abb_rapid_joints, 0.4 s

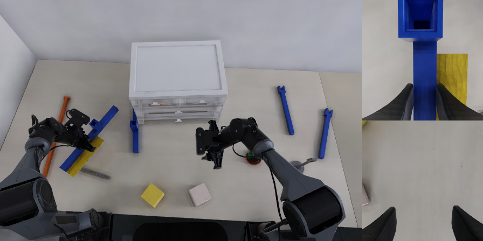R joints 19 94 -62 28 55 -85, 261 -76 140, -1 41 -91, 99 11 4, 55. L joints 18 91 -49 -14 45 61, 287 371 103, 21 -10 -97, -49 -87 -1, 22. Camera 10 -6 937, 41 2 -91, 5 -100 0
T_ROB_R: MoveAbsJ [19.1,94.2,-62.3,27.6,54.9,-85.4], vmax, fine, tool0;
T_ROB_R: g_MoveTo 55.2;
T_ROB_L: MoveAbsJ [18.4,90.6,-49.5,-14.2,45.3,60.8], vmax, fine, tool0;
T_ROB_L: g_MoveTo 21.9;

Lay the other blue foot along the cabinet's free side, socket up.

T_ROB_R: g_MoveTo 55.4;
T_ROB_L: MoveAbsJ [10.8,81.3,-41.3,-16.0,47.6,68.1], vmax, fine, tool0;
T_ROB_L: g_MoveTo 0.0;
